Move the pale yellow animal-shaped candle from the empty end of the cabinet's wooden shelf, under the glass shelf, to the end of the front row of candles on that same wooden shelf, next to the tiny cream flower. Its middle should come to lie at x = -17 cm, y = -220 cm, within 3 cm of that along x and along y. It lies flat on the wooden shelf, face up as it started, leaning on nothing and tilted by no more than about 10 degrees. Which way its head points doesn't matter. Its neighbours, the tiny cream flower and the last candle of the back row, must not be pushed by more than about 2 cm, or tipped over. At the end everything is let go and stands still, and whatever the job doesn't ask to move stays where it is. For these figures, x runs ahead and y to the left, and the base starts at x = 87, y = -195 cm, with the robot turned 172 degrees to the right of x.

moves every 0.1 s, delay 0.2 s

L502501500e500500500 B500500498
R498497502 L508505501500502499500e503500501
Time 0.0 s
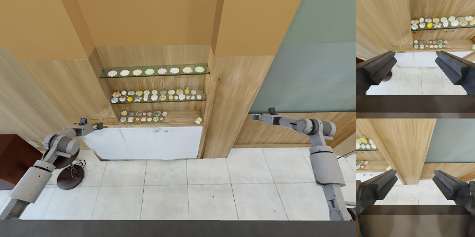C551 R618689407503568573600499498074e618642268 L378697401498566575600501501076e377643259 E500550

R498496502 L517510502500505497500e504500502
R499497502 L526513503500506496500e505501503
R499498502 L534515503500508495500e507501504
R499498501 L540518504501509494500e509501505
L544518504502509493500e510501505
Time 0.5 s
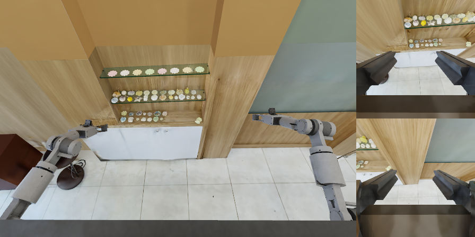C551 R618690407503568573600499498074e618642268 L386702401507566575600499492076e378643260 E500550

L545517504503509493500e510501506
L546515504504508492500e511501506
L545514504504507492500e512500507
L542513505505505492500e512500508
L537512506506503493500e513500507
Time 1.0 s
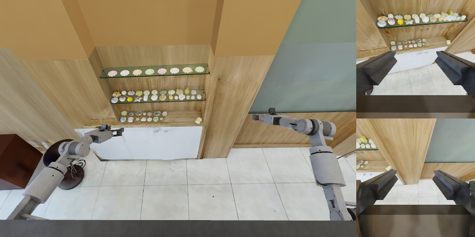C551 R618690407503568573600499498074e618642268 L409711403528560575596489474076e383644262 E500550

L530512506506500494500e513500507
L524513505505498494500e514500507
L517516503504496496500e514499507
L511520502503493497500e513499507
L506524499501492500500e513499507
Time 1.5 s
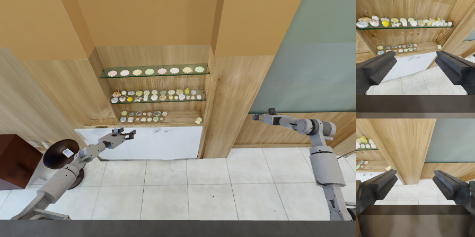C551 R618689407503568573600499498074e618642268 L424719405535549580594484469076e389644266 E500550

L500528496499490500500e513499507
L497531491498492504500e513499507
L494534486496491505500e514499506
L496535482494491503500e508498507
L493537479492491503500e508498506
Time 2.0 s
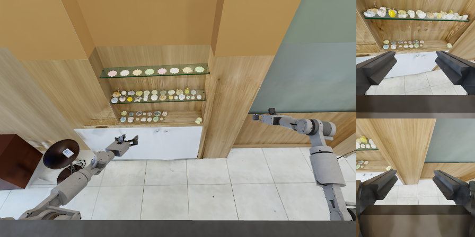C551 R618689407503568573600499498074e618642268 L423734402520550584598489483076e396643269 E500550

L493534477492493505500e510498505
L495531477492494505500e509499504
L496527477492495504500e508499504
L499521481494497503500e506499502
L500515486495497501500e505499502
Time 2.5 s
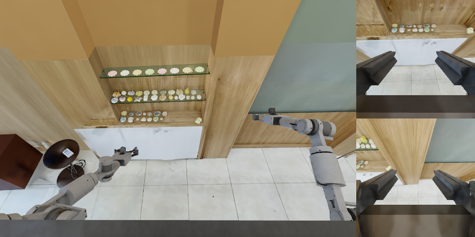C551 R618689407503568573600499498074e618642268 L418752391504562578600498497076e399643272 E500550

L502508492497499501500e503499501
L503502497e502500501
L503500499
L503499500
L503499501
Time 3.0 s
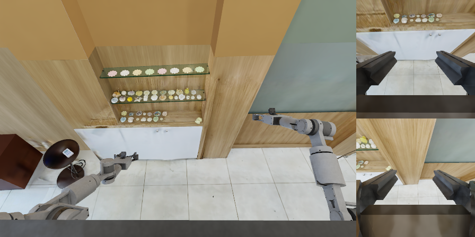C551 R618689407503568573600499498074e618642268 L417758385500567574600501500076e401642272 E500550

L503500501
L503500500
L502500500
hold
L501505502504500500500
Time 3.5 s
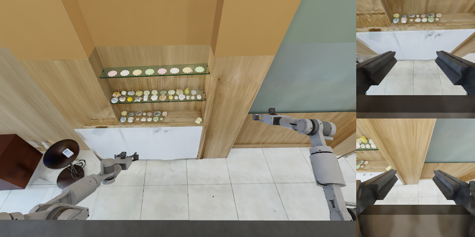C551 R618689407503568573600499498074e618642268 L418758385500567574600501500076e401642273 E500550

L501511503509500500500
L503511506512503502500e518491555
R500502501e500515504 L504510508512503502500e513501546
L503500514512504502500e504512526
L501504508508503503500e497520506
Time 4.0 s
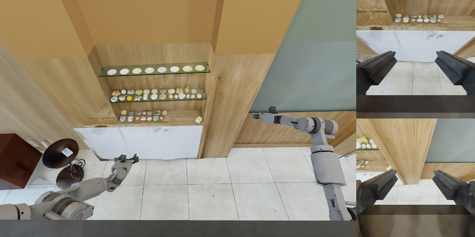C551 R617686407502568573600499498074e618642269 L417760384498561579600499503076e404640280 E500550

R501497499 L502510504507500500500e492523500
R501494499 L501510503506500499500e491527497
R500494500 L501510503507500500500e493528496
R500493500 L501510503508500500500e494528498
R500494499 L501511503506500500500e492529496
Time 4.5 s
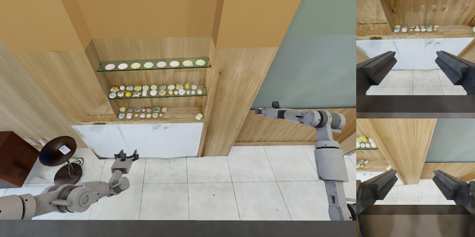C551 R617677407502568573600499498074e619641271 L418752388500549587600500500076e406639284 E500550

R500493499 L502510502506500500500e494528496
R500492499 L501510504508500500500
R500492499 L500511503506501500500
R500492499 L501510502507500500500
R501492499 L501511502508499500500
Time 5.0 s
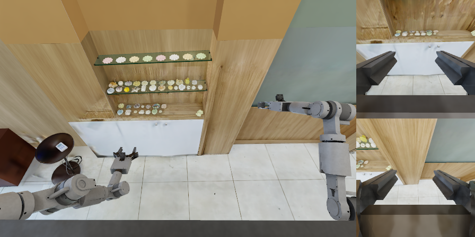C551 R617665408502568573600499498074e619640276 L419744389500538592600501500076e405640283 E500550

R500492499 L501508502505500500500
R500491499 L501509502506500500500
R500491499 L502510502507500500500
R500492499 L502511503507500500500
R500492499 L501511502507500500500
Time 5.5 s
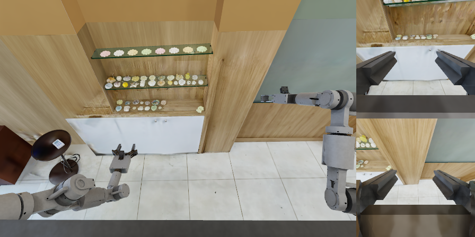C551 R617654408502568573600499498074e620638282 L418736390500529596600501500076e405640281 E500550

R500492500 L501510502507500499500
R501492500 L501510502507500499500
R501491499 L502508502505500500500
R500491499 L501507501505500500500
R500491499 L501506501504500500500
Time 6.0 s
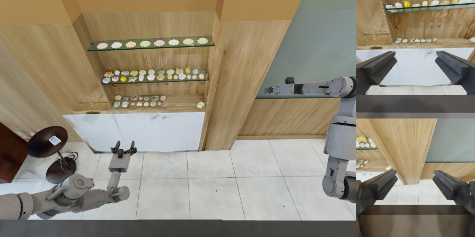C551 R617642408502568573600499498074e620634290 L418728391500519598600501500076e404641280 E500550

R500491499 L502507501503500500500
R500491499 L502505501503500500500
R501493499 L502505501503501500500
R501493499 L501504501e496511504
R500494499 L501504501502500499500
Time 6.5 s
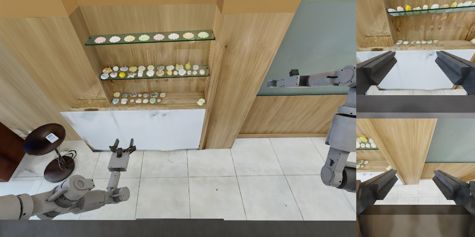C551 R617633408502568573600499498074e621631297 L418722392499512599600501501076e405641280 E500550

R500494499 L500503502503500499500
R500496500 L502504501
R500496500 L502504501502500500500
R500496499 L502503501503500500500
R500497500 L501504501503500500500
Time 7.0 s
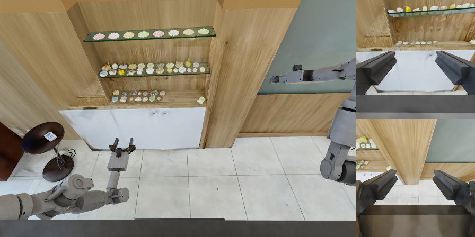C551 R617627408502568573600499498074e621629301 L418719392500509600600501500076e404641280 E500550

R500497500 L501504501503500500500
R500496500 L502504501
R500496500 L502504501502501499500
R500496500 L501502501
R500497500 L501502500
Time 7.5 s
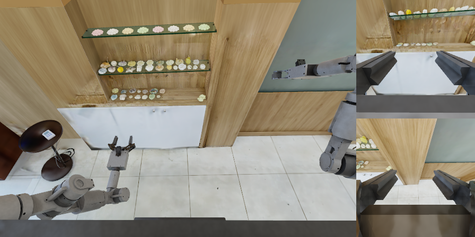C551 R617622408502568573600499498074e621626305 L418715392499504600600501501076e405641280 E500550

R500496499
R500497500
R500498500
hold
hold
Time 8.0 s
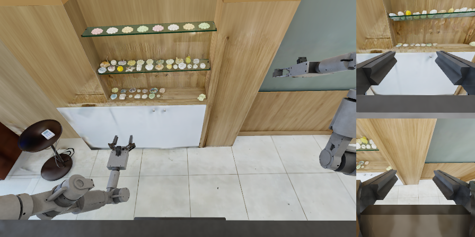C551 R617620408502568573600499498074e621625307 L418714393500503600600500500076e405641280 E500550

hold
B504500494
B509500489
B514499484
B517499480
B518498479
B519498478
B519497478
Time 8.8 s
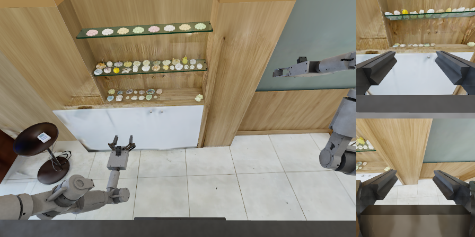C551 R617620408502568573600499498074e621625307 L418714392500503600600500500076e405641280 E500550

B519497478
B519497478
B519498478
B519498478
B519498477
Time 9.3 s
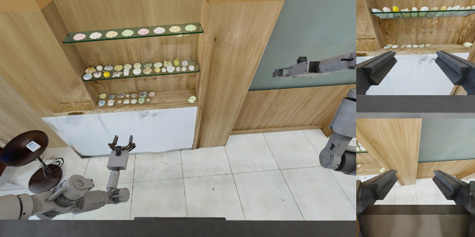C551 R617620408502568573600499498074e621625307 L418714392500503600600500500076e405641280 E500550

B519497477
B519497477
B519497478
B519497478
B518498478
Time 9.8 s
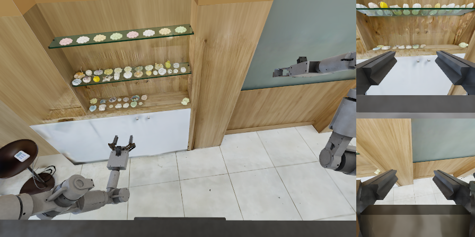C551 R617620408502568573600499498074e621625307 L418714392500503600600500500076e404641280 E500550

B518498478
B518498478
B519497477
B519497478
B519497477
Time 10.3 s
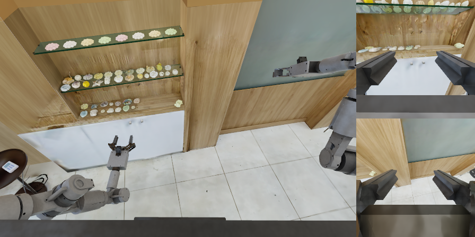C551 R617620408502568573600499498074e621625307 L418714392500503600600500500076e405641280 E500550

B519498477
B519498477
B519498478
B519498478
B519497478
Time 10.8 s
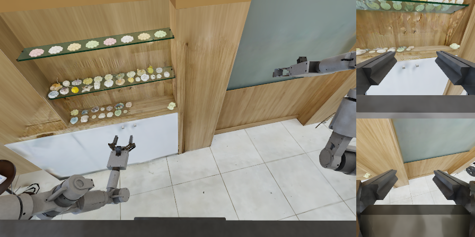C551 R617620408502568573600499498074e621625307 L418714392500503600600500500076e405641280 E500550

B519497478
B519497478
B519498477
B519498477
B519498478
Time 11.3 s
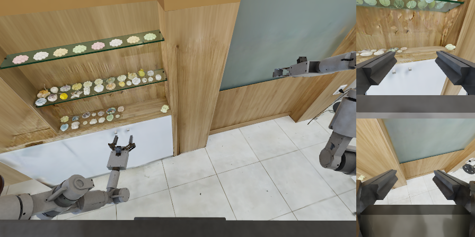C551 R617620408502568573600499498074e621625307 L418714392500503600600500500076e405641280 E500550

B519498478
B519498478
B519498478
B519498477
B519497477
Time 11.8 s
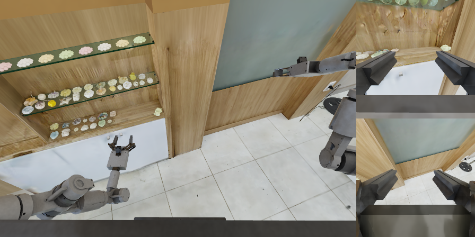C551 R617620408502568573600499498074e621625307 L418714392500503600600500500076e405641280 E500550

B519497477
B519497478
B519498478
B519498478
B519498478
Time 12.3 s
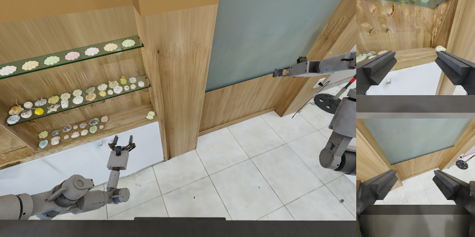C551 R617620408502568573600499498074e621625307 L418714392500503600600500500076e405641280 E500550

B519498478
B519498477
B519498478
B519498478
B519498478
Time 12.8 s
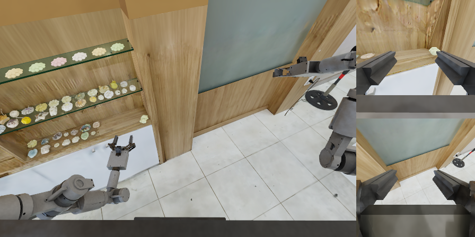C551 R617620408502568573600499498074e621625307 L418714392500503600600500500076e405641280 E500550

B519498478
B520498477
B520498477
B520498477
B519498477
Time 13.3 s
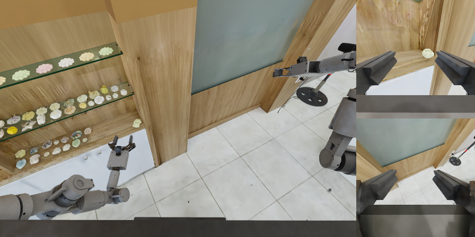C551 R617620408502568573600499498074e621625307 L418714392500503600600500500076e405641280 E500550

B519498478
B514498484
B510499489
B506499494
hold
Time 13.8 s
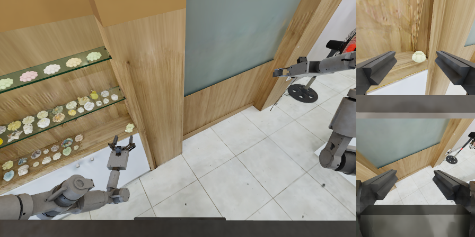C551 R617620408502568573600499498074e621625307 L418714392500503600600500500076e404641279 E500550

hold
hold
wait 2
L499501501e499501500
L493502505500501501500e496501500
L485502511499503502500e491501501
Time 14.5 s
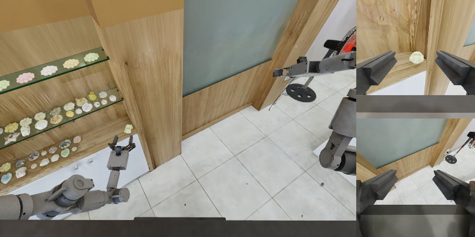C551 R617620408502568573600499498074e621625307 L418714392500503600600500500076e404641280 E500550

L478501517499504503500e487501501
L472500521499505504500e483501502
L468498525498507504500e479500502
L466495528497507504500e477500501
L469493528497508505500e470498505
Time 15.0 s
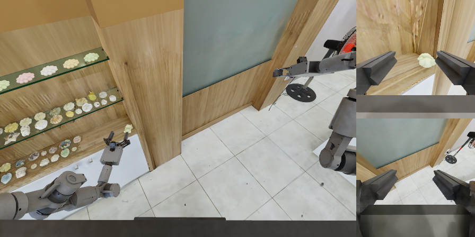C551 R617620408502568573600499498074e621625307 L409713401507504600600504493076e397641281 E500550

L472489533496509504500e465496507
L475487532495509505500e468497504
L484488527494509504500e471497502
L492488523494509504500e471496501
L501489518493509504500e471495501
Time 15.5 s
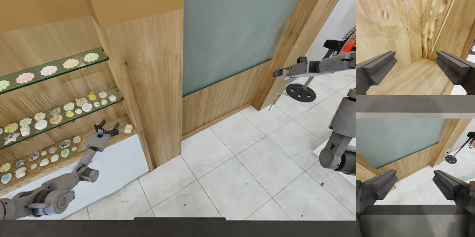C551 R617620408502568573600499498074e621625307 L396708417522513597597509477076e384640281 E500550

L508493512491509504500e472494499
L515499504490508503500e473494498
L521504497490508503500e475493499
L525510490489507503500e477493499
L526514484489506503500e479493498
